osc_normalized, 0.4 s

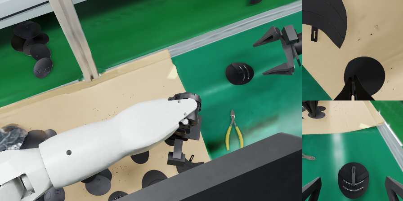R 440 -432 93, 15 87 -46, 98 -18 0, 88. L 341 -130 39, 0 1 -100, 51 86 1, 3. Camera 150 30 989, 31 -13 -94, -38 -92 0

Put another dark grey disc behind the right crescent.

[0.000, 0.000, 0.000, 0.000, 0.000, 0.000, -0.96, 0.003, -0.011, -0.071, 0.001, 0.000, 0.004, 1.00]
